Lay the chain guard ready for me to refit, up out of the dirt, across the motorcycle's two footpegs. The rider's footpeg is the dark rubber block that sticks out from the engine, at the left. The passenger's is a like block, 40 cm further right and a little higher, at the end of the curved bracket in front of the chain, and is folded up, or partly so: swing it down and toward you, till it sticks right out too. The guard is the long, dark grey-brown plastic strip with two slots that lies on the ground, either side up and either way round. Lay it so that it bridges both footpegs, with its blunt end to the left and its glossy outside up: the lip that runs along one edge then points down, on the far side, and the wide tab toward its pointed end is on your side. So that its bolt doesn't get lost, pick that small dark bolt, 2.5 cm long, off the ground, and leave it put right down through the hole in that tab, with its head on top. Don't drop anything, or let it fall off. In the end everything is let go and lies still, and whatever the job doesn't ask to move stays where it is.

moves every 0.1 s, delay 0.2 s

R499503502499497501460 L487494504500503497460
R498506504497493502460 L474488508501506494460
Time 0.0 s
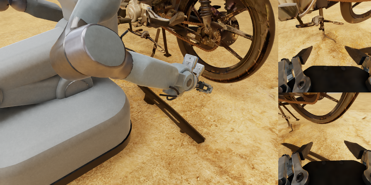C537 R564638444550556566580499440101e468549343 L465634575576557531535503407102e343555498

R499507504496492502460 L464491513502505495460
R498507504496492503460 L464491512501505495467
R497508504497492503470 L465490512501506494479
R499507504497493502483 L465490514501505495490
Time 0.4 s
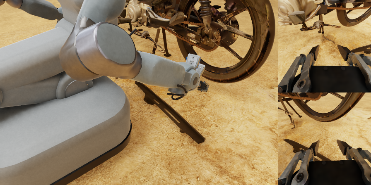C537 R564640445544559568585498447060e473549342 L458630576583550526529502404061e341551499

R498510505496491503495 L478497509
R497510507495489504500 L491501505
R498511506495489504500
R497511506495489503500
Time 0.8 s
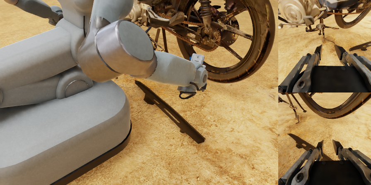C537 R562643447531565570591500459030e483548341 L446626581587544520522501403041e339546501

R497511505495489503500
R497511505494488504500
R498511505494488504500
R499511506495488503500
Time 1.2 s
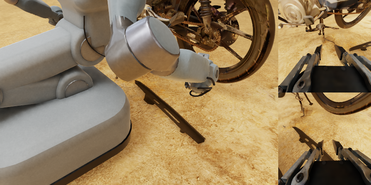C537 R561647450516571569597503475030e496547342 L446626580587544520522501403041e339546501

R498512505495489503500
R499511505494489503500
R499511506495488503500
R499510506495488503500
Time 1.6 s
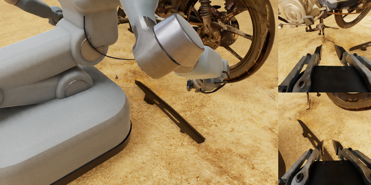C537 R560652452500576565599507492030e509548345 L446626581587544520522500403041e339546501

R499511505494489504500
R499510506495489504500
R500511506495488503500
R499513507494487504500
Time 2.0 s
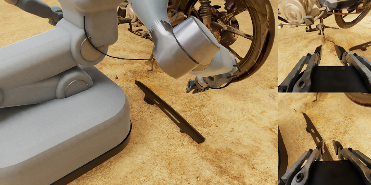C537 R558655455487580558599511506030e518551350 L446626581587544520522500403041e339546501

R498514509493485505500
R498516510493484505500
R498516510493485505500
R498515509494486504500
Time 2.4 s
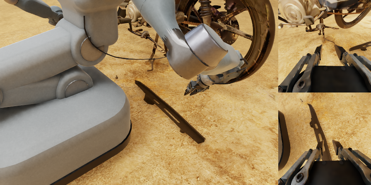C537 R557660457471583547595519525030e527558360 L446626581587544520522500403041e339546501

R498514508495488503500
R498514507495490503500
R497512506496492503500
R497511505496493503500e516500522
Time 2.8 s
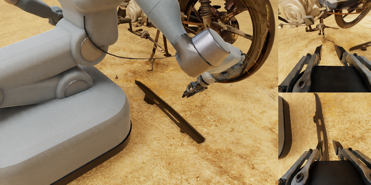C537 R555667461456585530585528544030e536565376 L446626581587544520522500403041e339546501

R497511503497495502500e515497517
R497510502498496501500
R495510501
R495509502
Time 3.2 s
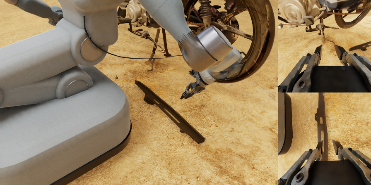C537 R554671463451584522580533550030e540567384 L446626581587544520522500403041e339546501

R496508501
R496508501e506495502
R496508500e507494502
R498507499
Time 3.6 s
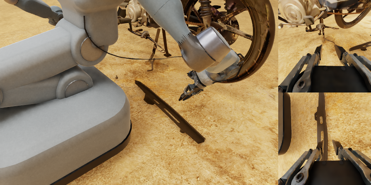C537 R552674464450584522579534551030e541568386 L446626581587544520522500403041e339546501

R497506500
R498504501
R499502500
hold
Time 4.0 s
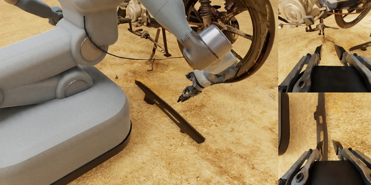C537 R551676465450584521579534551030e542567387 L446626581587544520522500403041e339546501

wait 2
R492512502
R486521505
R482522504
R488518503
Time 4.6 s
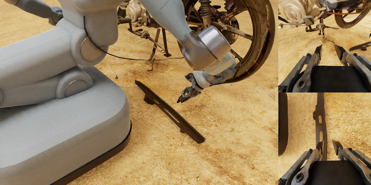C537 R549680466451584521579533551030e541568388 L446626581587544520522500403041e339546501

R492515502
R492512501
R494510501
R496507501
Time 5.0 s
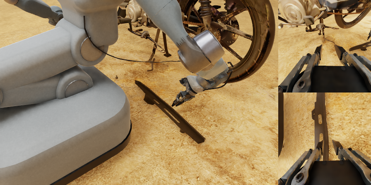C537 R544686467450584521579534551030e539572391 L446626581587544520522500403041e339546501

R496506501
R496506500
R495507500e502500503
R496507500e502500504
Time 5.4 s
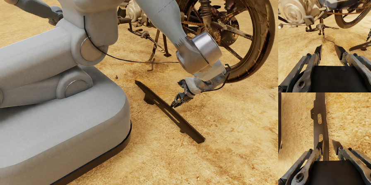C537 R543689468450584521579534551030e538573392 L446626581587544520522500403041e339546501

R498505500
R500502501
hold
R501500501500500500469
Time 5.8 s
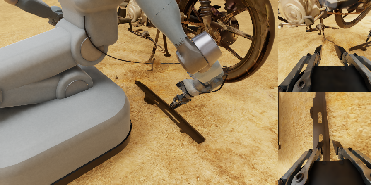C537 R541692468450584521579534551030e539574393 L446626581587544520522500403041e339546501

R501500501500500500469
R500500500500500500481
hold
hold
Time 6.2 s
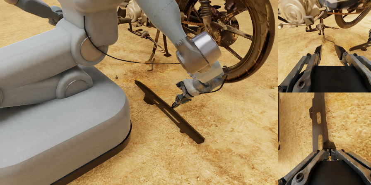C537 R541692468450584521579534551002e539574393 L446626581587544520522500403041e339546501

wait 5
R501485501
R501470502
R502463505
R495463510505501500499
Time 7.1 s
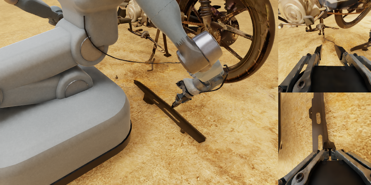C537 R541688467450584520579534550001e539572391 L446626581587544520522500403041e339546501

R490464514509502501499
R489471511508501501499
R486474514510502501499
R483472518513503502499
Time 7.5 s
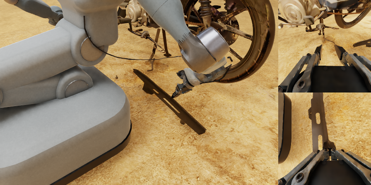C537 R539675471450582527580531551001e539567383 L446626581587544520522500403041e339546501

R482476514512503502499
R483476515512503501499
R481474516513503502499
R483476515512503502499
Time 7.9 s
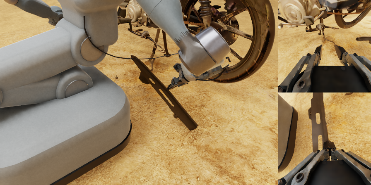C537 R534666476450577541582525552001e537564375 L446626581587544520522500403041e339546501

R484477515512503501499
R482474516513504501499
R482476514512503502499
R482476514512503502499
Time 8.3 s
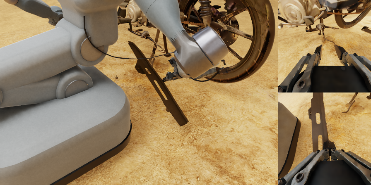C537 R527655483452566558584516552001e532562368 L446626581587544520522500403041e339546501

R484473517513504502499
R484476514511503502499
R485476514511504502499
R486472516513506502499
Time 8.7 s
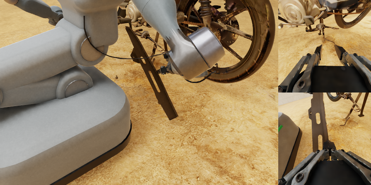C537 R521647489453555570586510550001e528560363 L446626581587544520522500403041e339546501

R488479512509505502499e486503492
R491483509507505502499e486503493 L508494488498501497500
R494482511508506503499 L517489477497501495500
R491479511509506503499 L522486470496501494500
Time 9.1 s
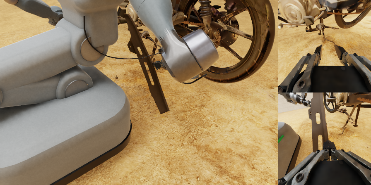C537 R515637495458542581589504544001e523560360 L446626580588544520522500402041e339546500

R494486508506504502499 L515489480497501495500
R495486507505505502499 L515489480497501495500
R498483509506507503499 L518487475496501494500
R494480510507508504499 L522485470495502493500
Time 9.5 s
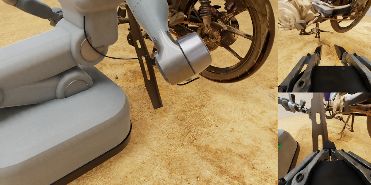C537 R512631499463532587592503538001e519560358 L452621571591538517521494402041e339546497

R497487507505505502499 L515489481497501496500
R498487506504505503499 L515489480497501496500
R501484508505508504499 L518487475496501494500
R498482509506509504499 L522484470495501493500
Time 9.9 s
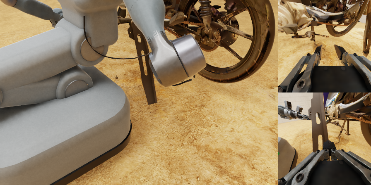C537 R511626501469525592595504531001e516560356 L458617563593533514519488403041e339546494

R498488506504506503499 L515489480497501496500
R500488505503507503499 L515488481497501496500
R503485506504510504499 L518487476496501494500
R501482507505510505499 L522484470495501493500
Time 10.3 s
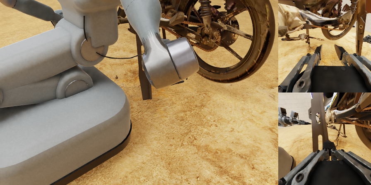C537 R511620504479518596598507520001e511561354 L465612553596527511516481403041e340546489

R501488505503506504499 L515489481497501495500
R502488505503507504499 L515488481497501495500
R504486506504509504499 L518486476496501494500
R501483507505510505499 L522483471496501493500
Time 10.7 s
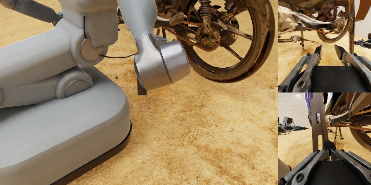C537 R511616506489513598599511510001e507562353 L471608545597521509514475404041e341547486

R502488505503507503499e483505499 L515488482498501496500
R501488504503507503499 L515488481497501496500
R503486505504509504499 L518486476496501494500
R502483507504510505499 L522484471495501493500
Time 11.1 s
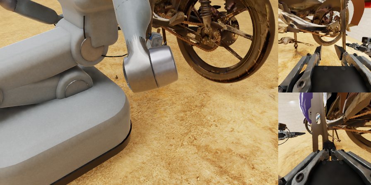C537 R512611508500508600599517498001e501563353 L477604536599514507511470405041e342548483

R501488505503507503499 L515489482497501495500
R499494502 L516488482498501495500e501503503
L518488480497501495500e501504505
L519487478497501495500
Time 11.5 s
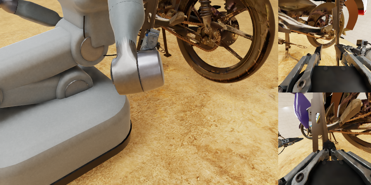C537 R514606510512504599597522487001e494566353 L484599527600507505507463407041e344550480

L515489483498501496500
L512490487498501497500
L512493493e500505509
L512495497e500507512
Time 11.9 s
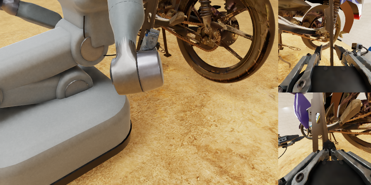C537 R513606510512504599597522487001e493566353 L489596520600502504504460409041e345551480

L511496497500500498500
L509497497
L508498498
L508499498e501505508
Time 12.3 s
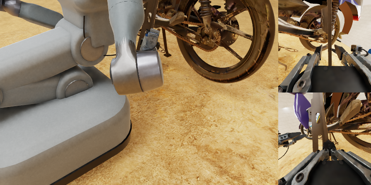C537 R514606510513504599597522487001e493566353 L494594518600500504503459409041e345554482

L509498498e501506510
L506497498
L503497499
L502498499
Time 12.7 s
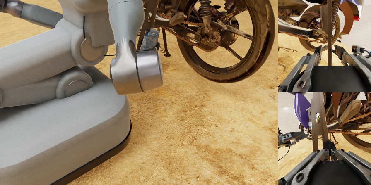C537 R514606510513504599597522487001e493566353 L496594517600500504504458409041e346556484

L502498499
hold
hold
hold
